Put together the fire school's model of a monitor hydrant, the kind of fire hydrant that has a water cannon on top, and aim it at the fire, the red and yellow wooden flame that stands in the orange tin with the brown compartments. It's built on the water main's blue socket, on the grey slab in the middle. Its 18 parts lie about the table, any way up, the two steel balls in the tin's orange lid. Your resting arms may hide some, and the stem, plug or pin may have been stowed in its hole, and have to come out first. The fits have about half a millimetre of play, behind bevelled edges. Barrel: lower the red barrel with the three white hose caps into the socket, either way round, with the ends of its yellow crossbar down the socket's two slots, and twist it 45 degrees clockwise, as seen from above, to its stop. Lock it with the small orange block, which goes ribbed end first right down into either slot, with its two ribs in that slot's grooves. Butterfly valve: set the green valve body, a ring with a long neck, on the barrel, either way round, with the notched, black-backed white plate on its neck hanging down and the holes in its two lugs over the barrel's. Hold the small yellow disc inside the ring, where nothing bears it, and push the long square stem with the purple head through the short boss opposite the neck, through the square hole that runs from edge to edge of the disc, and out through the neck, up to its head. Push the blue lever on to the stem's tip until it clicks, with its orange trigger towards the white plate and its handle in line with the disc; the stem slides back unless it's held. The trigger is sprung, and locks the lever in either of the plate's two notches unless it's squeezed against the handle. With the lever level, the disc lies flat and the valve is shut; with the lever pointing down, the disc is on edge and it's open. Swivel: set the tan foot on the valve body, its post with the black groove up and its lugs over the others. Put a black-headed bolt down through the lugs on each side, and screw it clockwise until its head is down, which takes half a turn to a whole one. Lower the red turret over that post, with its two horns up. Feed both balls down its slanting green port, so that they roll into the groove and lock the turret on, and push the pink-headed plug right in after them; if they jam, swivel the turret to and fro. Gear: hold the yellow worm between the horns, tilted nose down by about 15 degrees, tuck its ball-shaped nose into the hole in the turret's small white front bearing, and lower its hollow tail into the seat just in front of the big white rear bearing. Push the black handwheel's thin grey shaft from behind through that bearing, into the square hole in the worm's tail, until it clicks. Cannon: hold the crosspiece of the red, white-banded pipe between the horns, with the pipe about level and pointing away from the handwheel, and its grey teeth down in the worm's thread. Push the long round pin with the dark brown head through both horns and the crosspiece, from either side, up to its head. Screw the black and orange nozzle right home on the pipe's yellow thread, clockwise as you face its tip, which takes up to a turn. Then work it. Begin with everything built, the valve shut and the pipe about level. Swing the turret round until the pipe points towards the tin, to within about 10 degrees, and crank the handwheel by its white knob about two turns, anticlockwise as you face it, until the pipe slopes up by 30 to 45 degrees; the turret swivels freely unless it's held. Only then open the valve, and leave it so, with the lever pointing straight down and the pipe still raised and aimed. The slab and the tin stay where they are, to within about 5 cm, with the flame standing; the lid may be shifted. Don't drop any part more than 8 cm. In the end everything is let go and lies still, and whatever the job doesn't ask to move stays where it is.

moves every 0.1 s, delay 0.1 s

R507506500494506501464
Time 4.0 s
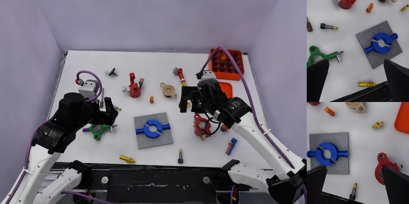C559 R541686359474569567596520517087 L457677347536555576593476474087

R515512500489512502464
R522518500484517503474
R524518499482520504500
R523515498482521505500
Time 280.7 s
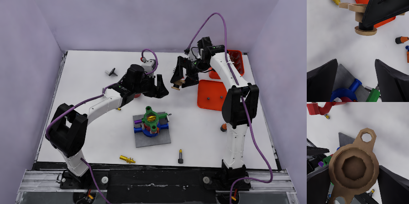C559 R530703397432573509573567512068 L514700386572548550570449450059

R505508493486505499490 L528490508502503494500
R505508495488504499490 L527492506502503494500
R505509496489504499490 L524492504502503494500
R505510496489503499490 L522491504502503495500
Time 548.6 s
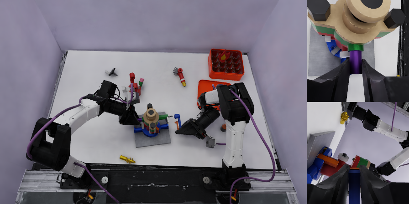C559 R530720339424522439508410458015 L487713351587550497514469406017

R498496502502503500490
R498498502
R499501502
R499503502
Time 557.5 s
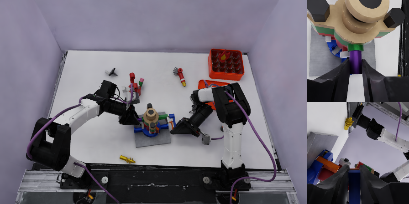C559 R524721339432531434506412452015 L487713351587549497513470405017

R498499499
hold
hold
hold
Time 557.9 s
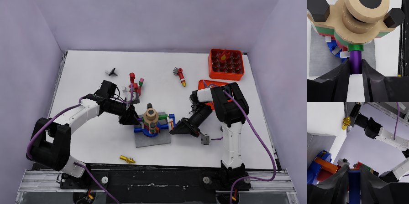C559 R523720339431528433508411455015 L487713351587549497513470405017

hold
R500501500501500500519
R500501500501500500519
R500501500501500500517
R502501502
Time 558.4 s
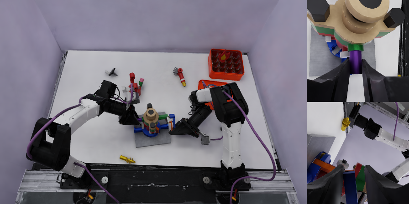C559 R523720338432528432508411455032 L487713351587549497513470405017

R502501503
R502501503
R502501502
R503498508502504502500 L500500500501500500490
R504495513502506503500 L500501501503500501490
R506492518503508505500 L500501501504500501490
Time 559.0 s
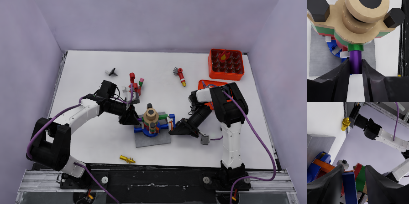C559 R523721338431528433508411454032 L487713351587549497513470405017

R506490521504508506500 L499501502505499501490
R504488522505509507500 L499501502506499501490
R503486524505510507500 L499501502506499501490
R501484524504510508500 L500501502506500501490
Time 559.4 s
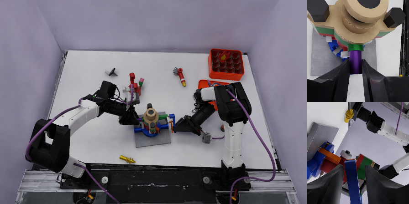C559 R525720343427529438507413452032 L487713351587550498514473405017

R501483525505511508500 L500501502506500501490
R500481525505511509500 L499501502506500501490
R500481523504511509500 L499501502506500501490
R499483519503509507500 L499501502506500501490
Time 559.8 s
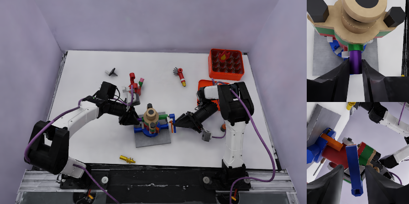C559 R527718349420527446507415448032 L487713351586551500514476404017

R499483518503508507500 L499501502506500501490
R499484516503507506500 L499501502506500501490
R500483516503507506500 L499501502505500501490
R500485515503507506500 L500501501503500500490
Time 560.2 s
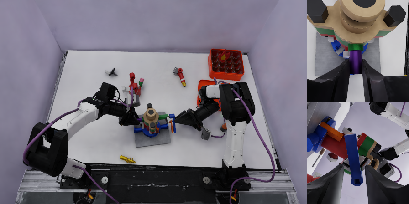C559 R527716352417524451508416446032 L487713351586551502514480403017

R500485514503507506500 L500501501503500500490
R500485515503507505500
R501485515503506505500 L500501500
R500486513503505505500
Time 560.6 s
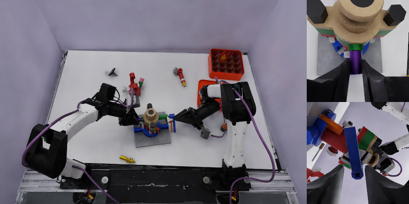C559 R527715354414523454508417445032 L487713351586551503514483403017

R500487511503504504500
R499489508502504504500
R499490507502503503500
R499490507502503503500
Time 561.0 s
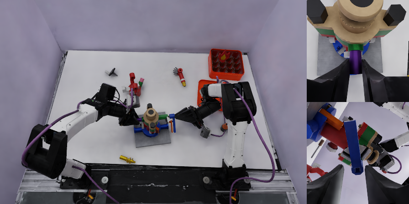C559 R527714355413522456508418444032 L487713351586551504514483402017

R499490507502503503500
R499491506501503502500
R500493504501502502500
R500495502
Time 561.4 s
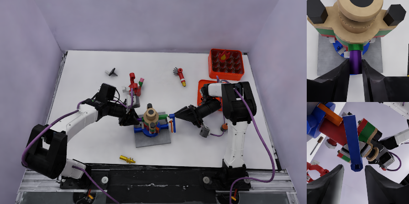C559 R527713357412521458508418443032 L487713351586551504514483402017

R500496501
R500497500
R500498499
R500498499
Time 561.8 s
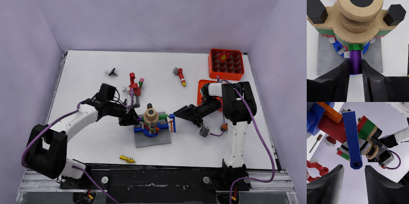C559 R527712357411520459508419442032 L487713351586551504514483402017

R500498499
hold
hold
hold
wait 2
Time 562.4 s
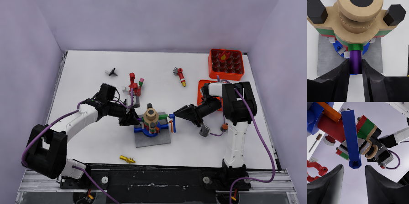C559 R527711357411520459508419442032 L487713351586551504514483402017

hold
R497502500505501500500
R494503501509502501500
R493504501510502501500
R493506500507502501500
R491509498504500501500
R489510495
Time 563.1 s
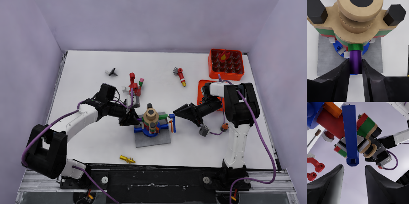C559 R527710358410523462508423436032 L487713351586551504514483402017

R489509493
R491508494
R493506497
R495505500
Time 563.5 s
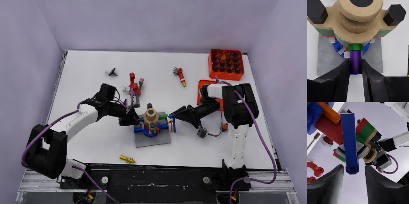C559 R525711356411523460508423437032 L487713351586551504514483402017

R496506500
R496506499
R497506499
R497505500
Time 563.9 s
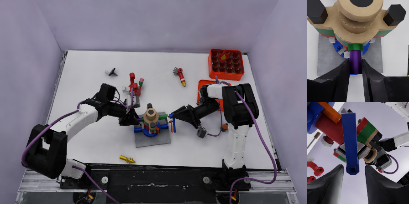C559 R524711356411523461508423436032 L487713351586551504514483402017

R498503501
R499502501
hold
hold
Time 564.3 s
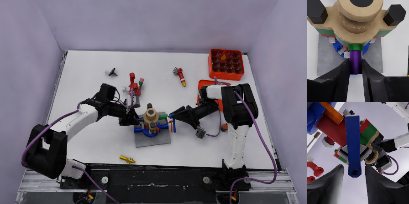C559 R524712356410523462508425435032 L487713351586551504514483402017

R500501500499499500467
R500500500499499500467
R500500500499499500479
R500501500499499499481
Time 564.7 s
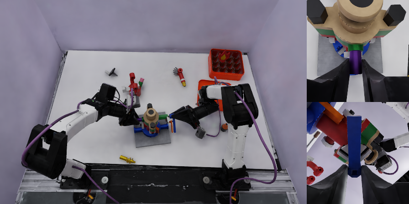C559 R523712356410523462509425435020 L487713351586551504514483402017

R500501500499499499481
R500501500499499499481
hold
hold
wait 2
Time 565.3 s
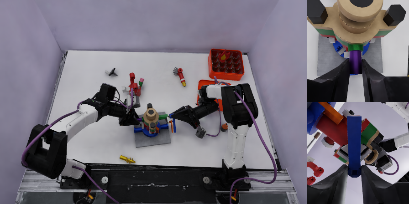C559 R523712356411523461508424436020 L487713351586551504514484402017

hold
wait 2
R499501499499501500490 L501499500501500500490
R499501499497502499490 L502498500501501499490
R498501498497502499490 L503497500
